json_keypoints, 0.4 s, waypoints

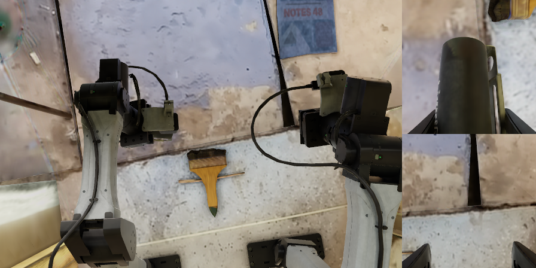R 318 -252 256, 37 0 -93, -1 -100 0, 59. L 355 111 123, -18 -25 -95, -98 4 17, 45. Camera 244 -6 963, 10 -1 -99, -15 -99 -1
{"right": {"points": [273.6, -251.1, 367.0, 318.3, -211.9, 255.5, 317.8, -291.2, 255.7]}, "left": {"points": [376.3, 141.6, 236.9, 323.4, 112.9, 128.2, 386.9, 110.0, 117.2]}}

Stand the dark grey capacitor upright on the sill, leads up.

{"right": {"points": [273.3, -251.1, 367.0, 318.3, -211.8, 255.5, 317.8, -291.5, 255.7]}, "left": {"points": [303.7, 120.2, 231.9, 281.0, 166.2, 123.0, 300.9, 166.0, 120.6]}}
